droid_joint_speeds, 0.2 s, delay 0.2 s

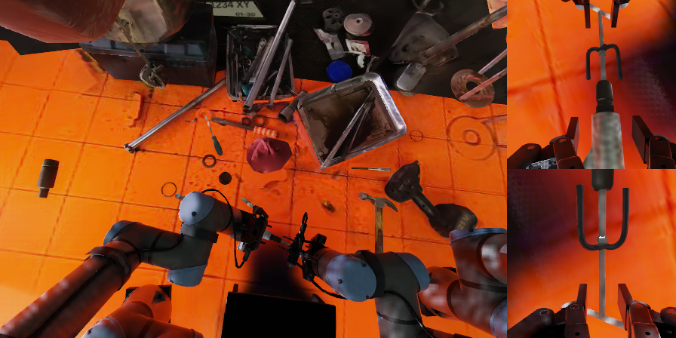R joints -2 -101 -128 -41 90 23, 145 -42 32, 0 0 -100, 90 -44 0, 29. L joints -107 -96 -144 -36 51 100, 213 94 43, -27 -58 -77, -90 43 -1, 50. Camera 263 151 755, 23 -4 -97, -5 -100 3

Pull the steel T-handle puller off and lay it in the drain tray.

[0.00, -0.03, 0.00, 0.02, 0.00, 0.00, 0.66, -0.04, -0.12, -0.02, 0.17, 0.00, -0.06, 0.43]
